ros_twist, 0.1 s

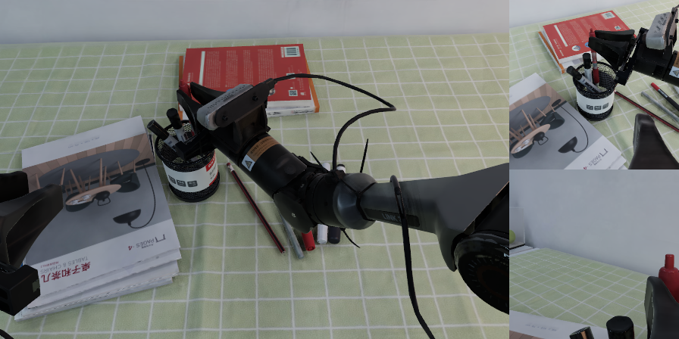R 464 140 164, 72 69 8, 69 -72 -2, 15. L 200 210 304, 83 -35 -43, -39 -92 0, 26. Camera 21 32 558, 62 3 -78, 2 -100 -3

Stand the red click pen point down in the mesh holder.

right_twist: {linear: {x: -0.003, y: -0.005, z: -0.051}, angular: {x: 0.00, y: 0.00, z: 0.00}}
right_gripper: {position: 0.011}
left_twist: {linear: {x: 0.001, y: 0.004, z: 0.000}, angular: {x: 0.00, y: 0.00, z: 0.00}}
left_gripper: {position: 0.027}
